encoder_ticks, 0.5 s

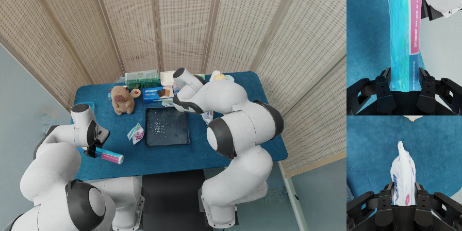R joints 6 9 9 -128 -31 118 1, 480 -213 166, -11 -48 -87, -17 -86 49, 33. L joints 9 -29 16 -166 23 123 71, 238 396 172, -26 11 -96, -91 31 28, 46. Camera -85 -18 1150, 47 0 -88, -4 -100 -2
2121,2149,2151,588,1692,3395,2063,33,2155,1715,2225,165,2308,3445,2862,46

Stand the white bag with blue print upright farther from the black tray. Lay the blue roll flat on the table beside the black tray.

2054,2136,2090,520,1625,3501,2004,0,2024,1703,2095,249,2113,3350,2683,6
